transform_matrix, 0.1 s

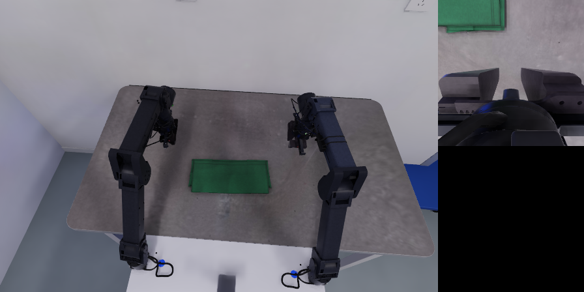R 443 -216 154, 11 16 -98, 99 5 12, 30. L 423 242 151, 1 -11 -99, -100 -6 0, 29. Camera -138 25 972, 55 4 -83, 8 -100 1
right matrix: -0.073 0.991 0.108 0.443 0.985 0.055 0.163 -0.216 0.156 0.119 -0.981 0.154; gripper: 0.030
left matrix: 0.064 -0.998 0.007 0.423 -0.992 -0.064 -0.109 0.242 0.109 0.000 -0.994 0.151; gripper: 0.029

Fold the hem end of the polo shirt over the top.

right matrix: -0.082 0.991 0.108 0.443 0.984 0.063 0.164 -0.214 0.156 0.120 -0.981 0.154
left matrix: 0.051 -0.999 0.017 0.424 -0.993 -0.053 -0.105 0.240 0.106 -0.012 -0.994 0.152; gripper: 0.030
